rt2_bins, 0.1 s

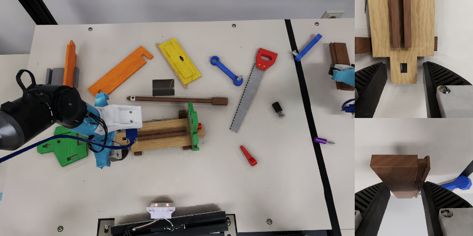R 441 -494 42, 68 -7 -73, 9 100 0, 42. L 270 99 19, 1 -25 -97, -100 -8 1, 46. Camera 105 -31 619, 34 -1 -94, -3 -100 0

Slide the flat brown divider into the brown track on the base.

0 130 133 130 116 130 137 189 128 130 135 128 128 128 130
